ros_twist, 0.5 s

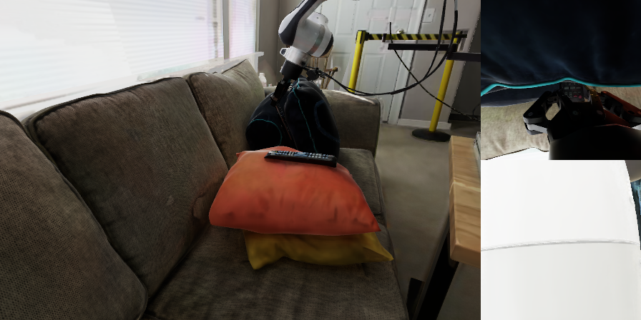R 739 -250 297, 36 17 -92, -24 97 8, 50. Camera 202 788 571, 51 -75 -41, -83 -56 0

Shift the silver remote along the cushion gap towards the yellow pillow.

twist: {linear: {x: 0.001, y: 0.000, z: -0.001}, angular: {x: 0.00, y: 0.00, z: 0.00}}
gripper: {position: 0.009}
